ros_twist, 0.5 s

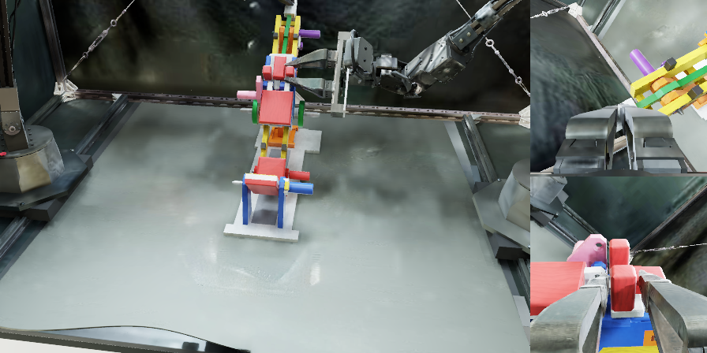R 137 -20 220, 2 100 1, 69 -2 73, 19. L 295 -3 308, 23 -63 -74, -59 52 -63, 0. Camera -745 -87 587, 82 11 -56, 13 -99 0

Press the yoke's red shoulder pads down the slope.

right_twist: {linear: {x: -0.013, y: -0.001, z: -0.011}, angular: {x: 0.00, y: 0.00, z: 0.00}}
right_gripper: {position: 0.019}
left_twist: {linear: {x: 0.000, y: 0.000, z: 0.000}, angular: {x: 0.00, y: 0.00, z: 0.00}}
left_gripper: {position: 0.000}
